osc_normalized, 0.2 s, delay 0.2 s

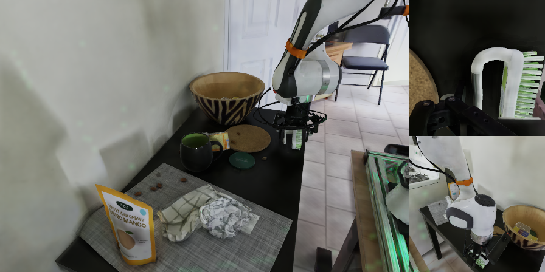R 325 -246 10, 0 0 -100, -99 -11 0, 89. Camera 296 565 531, 36 -75 -55, -91 -41 -4

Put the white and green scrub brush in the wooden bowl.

[0.001, 0.002, 0.002, -0.003, 0.000, 0.012, 0.19]
